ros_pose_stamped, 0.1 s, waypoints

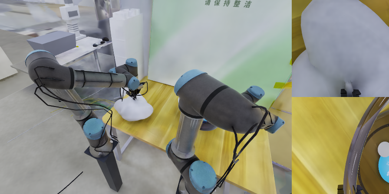R 461 -403 142, 13 16 -98, 62 75 21, 15. L 392 259 167, 0 0 -100, -92 40 0, 9. Camera -330 -189 886, 69 33 -64, 43 -90 -1
right_pose: {position: {x: 0.4614, y: -0.4029, z: 0.1416}, orientation: {x: 0.336, y: 0.936, z: 0.100, w: 0.035}}
right_gripper: {position: 0.0150}
left_pose: {position: {x: 0.3923, y: 0.2586, z: 0.1671}, orientation: {x: -0.546, y: 0.838, z: 0.001, w: 0.001}}
left_gripper: {position: 0.0091}

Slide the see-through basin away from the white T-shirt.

right_pose: {position: {x: 0.4617, y: -0.4026, z: 0.1434}, orientation: {x: 0.330, y: 0.938, z: 0.099, w: 0.035}}
right_gripper: {position: 0.0000}
left_pose: {position: {x: 0.3923, y: 0.2586, z: 0.1681}, orientation: {x: -0.547, y: 0.837, z: 0.002, w: 0.000}}
left_gripper: {position: 0.0000}
